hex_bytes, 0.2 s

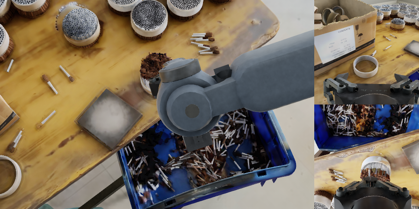R 24 840 356, -8 85 52, -95 9 -29, 3. L -296 824 68, -6 57 82, 100 0 8, 103. Camera 904, 0 95 33, 100 0 0

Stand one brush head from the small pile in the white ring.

87081C8727FF7F9804FFF800800800800800800000
